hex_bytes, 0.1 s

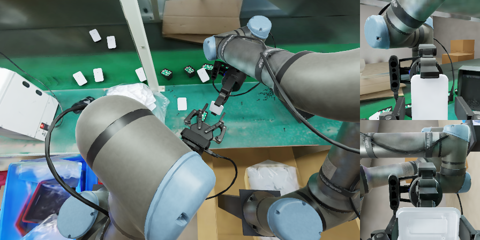R 111 542 259, -53 0 -85, 0 100 0, 70. L 108 542 253, 53 0 85, 85 0 -53, 63. Camera 765, -2 93 37, 100 2 0

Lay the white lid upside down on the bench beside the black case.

7FE80978D800800800A6680C7D27B88127C57FF004
